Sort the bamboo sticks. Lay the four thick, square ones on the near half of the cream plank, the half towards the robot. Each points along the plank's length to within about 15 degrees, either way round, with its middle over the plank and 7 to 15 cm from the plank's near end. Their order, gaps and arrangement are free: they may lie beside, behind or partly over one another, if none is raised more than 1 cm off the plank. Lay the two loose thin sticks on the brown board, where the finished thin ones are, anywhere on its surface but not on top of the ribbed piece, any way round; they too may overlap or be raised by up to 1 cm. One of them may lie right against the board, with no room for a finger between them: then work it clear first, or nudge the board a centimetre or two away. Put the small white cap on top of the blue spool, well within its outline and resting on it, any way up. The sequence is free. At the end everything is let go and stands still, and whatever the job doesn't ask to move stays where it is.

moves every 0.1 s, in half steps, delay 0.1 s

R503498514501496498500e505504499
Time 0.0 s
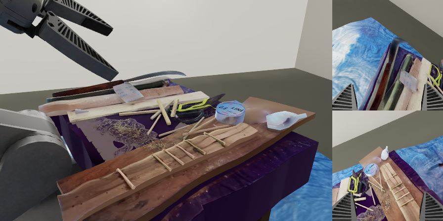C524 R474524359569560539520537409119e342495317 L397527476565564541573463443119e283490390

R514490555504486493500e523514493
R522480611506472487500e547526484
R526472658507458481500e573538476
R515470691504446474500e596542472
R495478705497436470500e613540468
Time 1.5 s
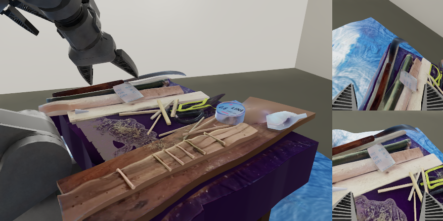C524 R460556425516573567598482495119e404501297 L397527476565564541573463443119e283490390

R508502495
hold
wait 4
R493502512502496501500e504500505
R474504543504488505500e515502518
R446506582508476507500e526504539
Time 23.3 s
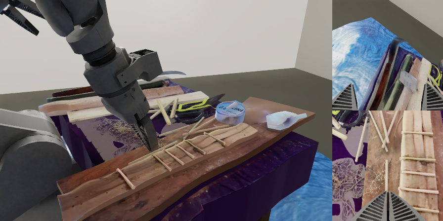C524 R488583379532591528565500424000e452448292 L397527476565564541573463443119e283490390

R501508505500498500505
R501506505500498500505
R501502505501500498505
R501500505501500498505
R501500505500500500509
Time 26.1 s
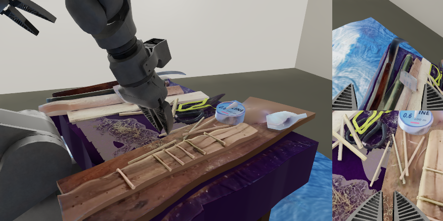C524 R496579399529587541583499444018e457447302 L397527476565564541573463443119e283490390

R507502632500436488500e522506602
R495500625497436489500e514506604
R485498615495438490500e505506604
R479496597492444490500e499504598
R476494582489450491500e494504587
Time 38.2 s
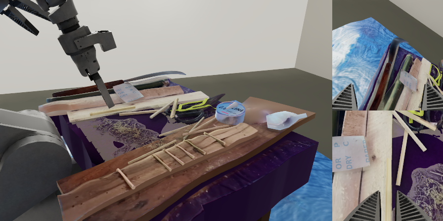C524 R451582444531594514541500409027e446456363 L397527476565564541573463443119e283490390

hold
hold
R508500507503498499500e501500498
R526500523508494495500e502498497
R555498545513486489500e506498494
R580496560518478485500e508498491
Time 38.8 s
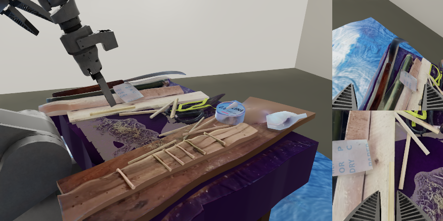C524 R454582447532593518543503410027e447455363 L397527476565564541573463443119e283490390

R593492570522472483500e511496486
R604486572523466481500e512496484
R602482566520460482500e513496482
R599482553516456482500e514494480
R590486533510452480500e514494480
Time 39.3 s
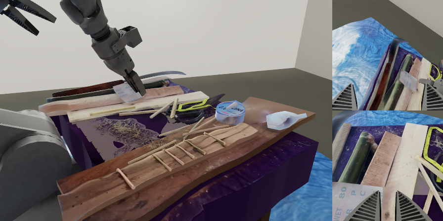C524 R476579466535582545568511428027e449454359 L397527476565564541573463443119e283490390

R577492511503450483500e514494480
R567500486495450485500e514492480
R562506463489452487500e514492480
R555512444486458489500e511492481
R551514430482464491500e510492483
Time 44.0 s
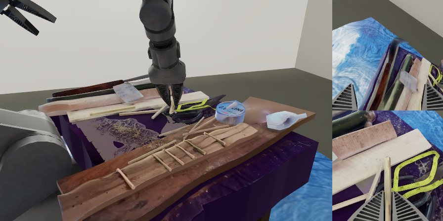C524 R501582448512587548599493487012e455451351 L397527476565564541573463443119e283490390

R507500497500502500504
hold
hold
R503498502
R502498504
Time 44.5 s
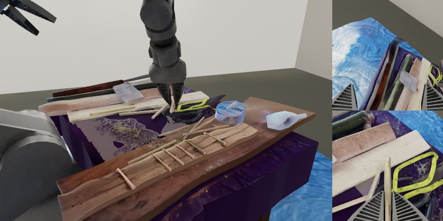C524 R501582448512586549599493487012e454452351 L397527476565564541573463443119e283490390

R500500500500500500490
hold
R498500499500500500504
R500500500
hold
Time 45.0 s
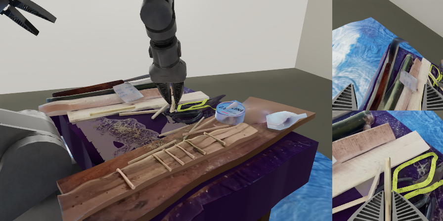C524 R501582448513586549599493486012e454452351 L397527476565564541573463443119e283490390

hold
hold
R502498501500500500490
hold
R500500500500500500507
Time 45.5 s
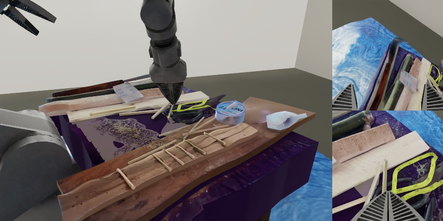C524 R502582448513586549599493486000e454452351 L397527476565564541573463443119e283490390

R498502499500500500507
R498500499500500500507
R500500500500500500505
R502498501500500500505
hold
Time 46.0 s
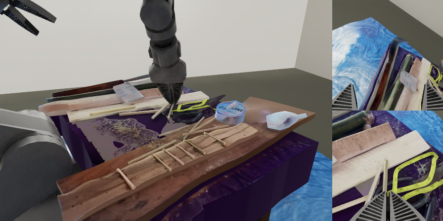C524 R501582448512586549599493486003e455452351 L397527476565564541573463443119e283490390

hold
hold
R490498513503500499500e499502502
R466492549511502502500e495502509
R435482592523508505500e491502518
R404468631533514508500e487502529
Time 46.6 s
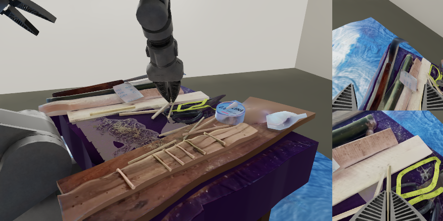C524 R498580454513584553599494484004e454452352 L397527476565564541573463443119e283490390

R380458645535522512500e481502535
R371452637536530514500e478502540
R370456606531540519500e475502541
R374468566523550521500e471502543
R379490515512556523500e469502544
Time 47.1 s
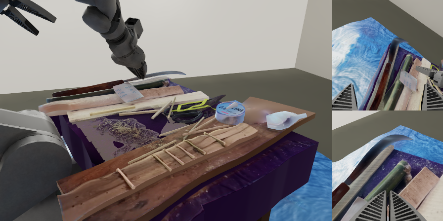C524 R472569484523568569590512458004e449452360 L397527476565564541573463443119e283490390

R382512464499556525500e470502542
R388528418487556522500e469500540
R393538384477552519500e468500537
R397536368474544517500e471500532
R412530367474536512500e476500525
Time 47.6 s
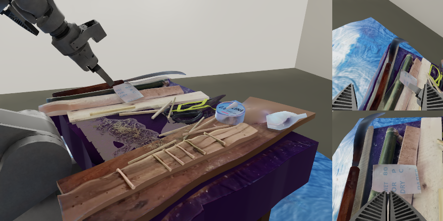C524 R446574467540579547556520419004e442453370 L397527476565564541573463443119e283490390

R434520388477526507500e481502519
R459512429485516505500e488502512
R482506468493506503500e495502504
R495502490
R500502496
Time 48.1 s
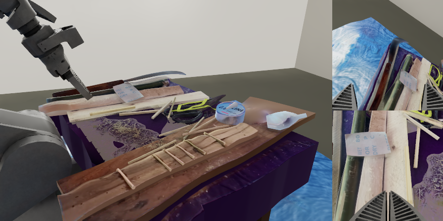C524 R434578448542586529541511410004e439452373 L397527476565564541573463443119e283490390

R500502496
R500502496
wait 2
R506500506503500499500e500502500
R522496534508494498500e503502495
R544492571515484495500e509502489
R567486599521476492500e516502482
R581480610523468488500e522502476
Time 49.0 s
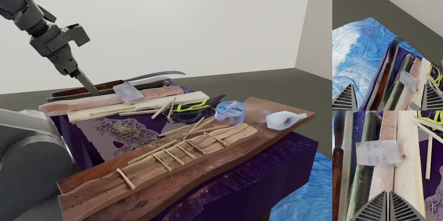C524 R439576459541582539548517414004e441453372 L397527476565564541573463443119e283490390

R593476610523462486500e525500471
R599476595519456484500e528500465
R599478572515452483500e530498462
R604490537506452483500e531498460
R607502501497452482500e529496459
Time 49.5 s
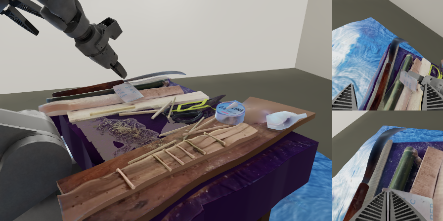C524 R458570483531569565575524439004e446453365 L397527476565564541573463443119e283490390

R611518464488454481500e528496458
R612530427482460484500e526496457
R610538398475466487500e523496458
R607538380470472491500e520496463
R600534373469480493500e517496468
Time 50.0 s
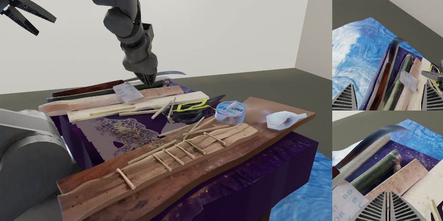C524 R484575471512574566596507475004e453452355 L397527476565564541573463443119e283490390

R588526380473486495500e515496472
R568520403479492497500e511496478
R545510436488496497500e506498487
R519506469494498499500e504498493
R507502488
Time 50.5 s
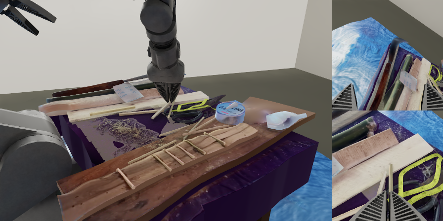C524 R499581450509584553599501483004e455452350 L397527476565564541573463443119e283490390

R504500493
R503500495
R503502495
R501502494
R500502496
hold
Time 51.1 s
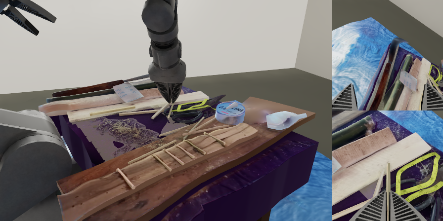C524 R500581449509585553599500483004e455452349 L397527476565564541573463443119e283490390

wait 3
R501502498500500500519
R500504500500500500519
R500510500500500500511
R498516499
R496518500
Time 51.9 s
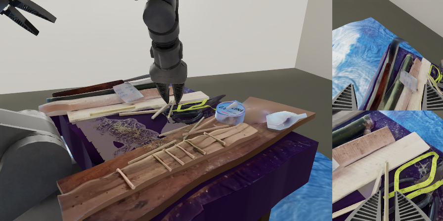C524 R501581448509585553599500483022e455452349 L397527476565564541573463443119e283490390

R494514499
R494512499
R496512500
R496514500
R496514500
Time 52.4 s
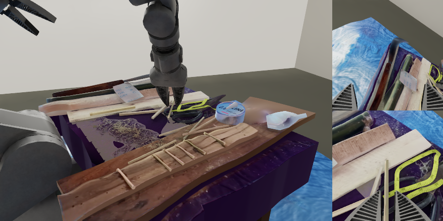C524 R501584448509585553599500483022e454455350 L397527476565564541573463443119e283490390

R496512500
R496512500
R494510499
R494510499
R496508500
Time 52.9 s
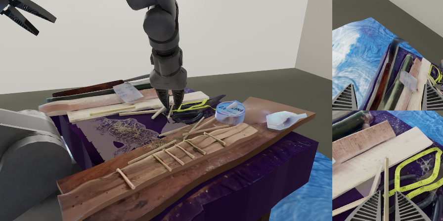C524 R500586448509585553599500483022e452458350 L397527476565564541573463443119e283490390

R496506500
R496504500500500500483
R496504500500500500483
R497502501500500500494
hold
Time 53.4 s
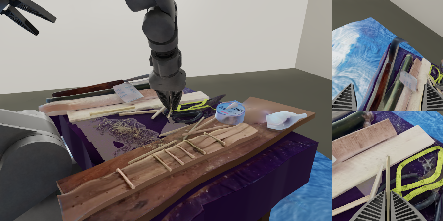C524 R500587448509585552599500483006e452458350 L397527476565564541573463443119e283490390

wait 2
R500494500500500500505
R499486502
R499478502
R506476501
R508474502e511480490
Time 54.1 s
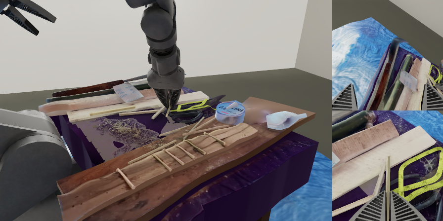C524 R498585448508585552599500484006e453456350 L397527476565564541573463443119e283490390

R506474501
R505484499
R504490500
R503494502
R502496504
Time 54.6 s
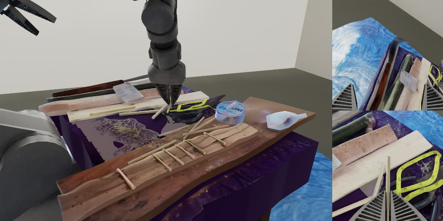C524 R499582448509585552599500484006e455452349 L397527476565564541573463443119e283490390

R501496503
R501496503
hold
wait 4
R492498514503502502500e499500502
R470490550511504502500e497500510
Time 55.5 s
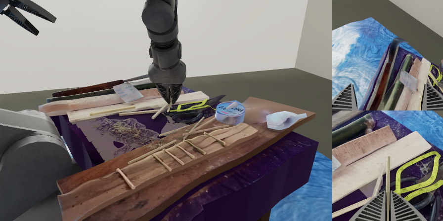C524 R500581448509585552599500483005e455452349 L397527476565564541573463443119e283490390

R439476597521508503500e492500521
R408464634529514506500e487500529
R391452647534524509500e483500539
R380450638533532511500e478500545
R376454609528540515500e475500550
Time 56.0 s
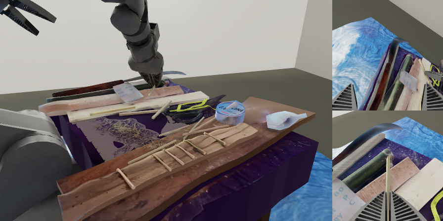C524 R483573474515573567595509469005e452452355 L397527476565564541573463443119e283490390

R376468570519548519500e471498552
R378488520506552520500e467498550
R380510470495554520500e466496549
R384528421485554521500e466496545
R386536387477548519500e468496541
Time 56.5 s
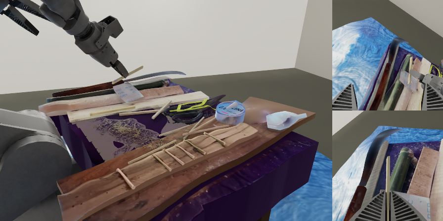C524 R456570480535572560569524431005e445452367 L397527476565564541573463443119e283490390

R396534367473542514500e469496535
R411528369470534510500e472498530
R431518390475524506500e479498523
R458508430485514502500e487498513
R481504470495506501500e494498506
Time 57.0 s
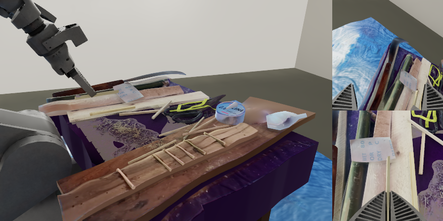C524 R436577451542585531542512410005e439451374 L397527476565564541573463443119e283490390

R495502490
R499500495
R499502495
R500502496
R500502496
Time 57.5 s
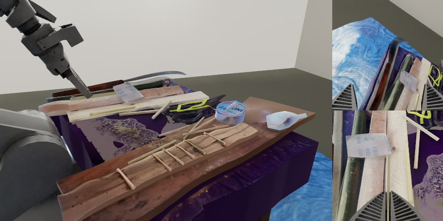C524 R434577449542586529541511409005e439451374 L397527476565564541573463443119e283490390

hold
hold
hold
R499512497
R499520497
R499528497
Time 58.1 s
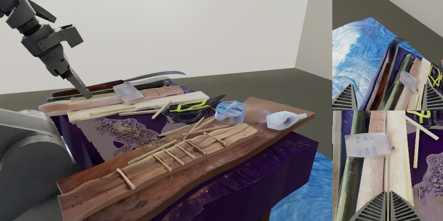C524 R434577448542586529540511409005e438451374 L397527476565564541573463443119e283490390

R497528501e500544477
R496528500e501550471
R496532491
R497522493
R498514499
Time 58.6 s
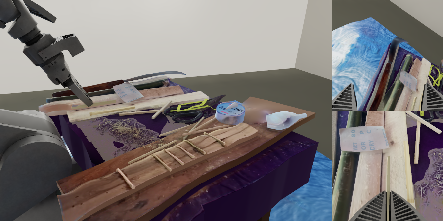C524 R435584448543586529540511409005e437460371 L397527476565564541573463443119e283490390

R499512502e501520487
R499510502e501518487
R498510496
R498506499
hold
